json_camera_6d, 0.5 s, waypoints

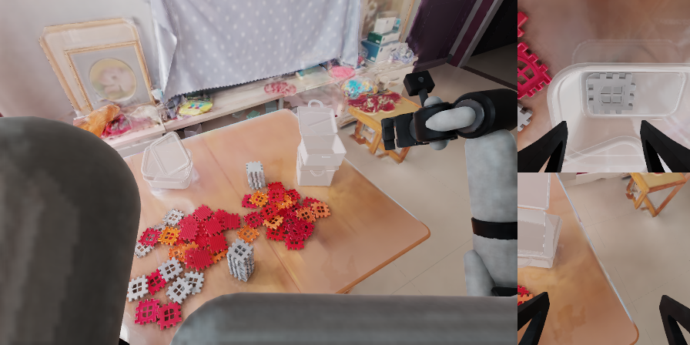R 339 -93 592, 14 -5 99, 98 -15 -15, 89. L -327 340 516, 1 70 71, -38 66 -65, 60. Base. Camera 681, 0 -69 -72
{"right": {"position": [0.339, -0.093, 0.592], "rotation": [-0.159, -0.987, -0.031, 0.977, -0.153, -0.147], "gripper": 0.089}, "left": {"position": [-0.327, 0.340, 0.516], "rotation": [0.923, 0.268, -0.275, -0.384, 0.660, -0.645], "gripper": 0.060}, "base": [0.000, 0.000, 0.000]}

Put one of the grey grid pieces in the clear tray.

{"right": {"position": [0.339, -0.093, 0.592], "rotation": [-0.159, -0.987, -0.031, 0.977, -0.153, -0.146], "gripper": 0.089}, "left": {"position": [-0.288, 0.298, 0.529], "rotation": [0.886, 0.312, -0.345, -0.464, 0.640, -0.613], "gripper": 0.067}, "base": [0.000, 0.000, 0.000]}
